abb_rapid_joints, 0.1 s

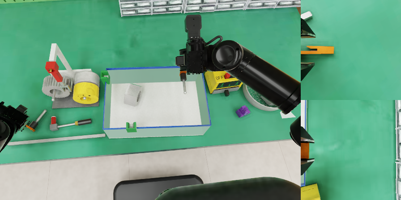R joints -61 -25 69 -69 -110 37 -59, 620 -127 160, 51 -4 -86, -6 -100 1, 26. L joints -50 66 -83 -78 135 -1 54, 477 546 68, 27 42 -86, 84 -54 0, 43. Camera 151 58 862, 41 -4 -91, -10 -99 0
T_ROB_R: MoveAbsJ [-60.6,-25.3,69.2,-69.1,-110.2,37.3,-58.7], vmax, fine, tool0;
T_ROB_R: g_MoveTo 25.9;
T_ROB_L: MoveAbsJ [-49.6,65.8,-82.6,-77.8,134.6,-0.8,53.7], vmax, fine, tool0;
T_ROB_L: g_MoveTo 42.7;

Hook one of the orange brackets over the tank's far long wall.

T_ROB_R: MoveAbsJ [-60.3,-25.1,69.5,-68.5,-109.7,37.0,-58.0], vmax, fine, tool0;
T_ROB_R: g_MoveTo 0.0;
T_ROB_L: g_MoveTo 43.6;
